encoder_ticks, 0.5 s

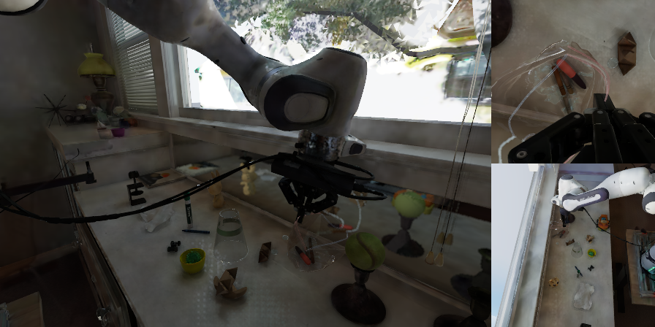R joints -20 22 2 -103 16 124 -49, 624 -154 121, 7 24 -97, -39 90 20, 2. Camera 208 -444 396, 63 72 -28, 75 -66 -2
1820,2303,2068,879,2230,3458,1486,2

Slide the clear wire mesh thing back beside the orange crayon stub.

1815,2295,2066,865,2234,3462,1470,1
